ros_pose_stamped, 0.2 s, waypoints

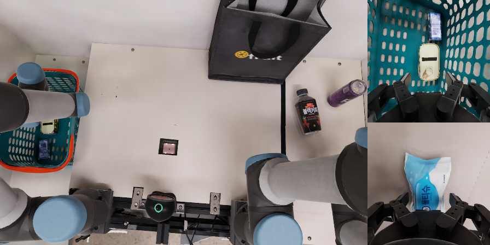R 156 -526 40, -2 10 -99, -98 -18 0, 85. L 356 534 -49, -20 25 -95, -16 94 29, 73. Camera 112 -39 1019, 22 2 -98, 7 -100 0
right_pose: {position: {x: 0.1560, y: -0.5262, z: 0.0402}, orientation: {x: -0.766, y: 0.641, z: 0.039, w: 0.034}}
right_gripper: {position: 0.0849}
left_pose: {position: {x: 0.3558, y: 0.5338, z: -0.0486}, orientation: {x: 0.094, y: -0.982, z: -0.137, w: 0.091}}
left_gripper: {position: 0.0727}

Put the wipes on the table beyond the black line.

right_pose: {position: {x: 0.1556, y: -0.5263, z: 0.0393}, orientation: {x: -0.766, y: 0.641, z: 0.040, w: 0.035}}
right_gripper: {position: 0.0850}
left_pose: {position: {x: 0.3529, y: 0.5349, z: -0.0499}, orientation: {x: 0.093, y: -0.982, z: -0.138, w: 0.093}}
left_gripper: {position: 0.0730}
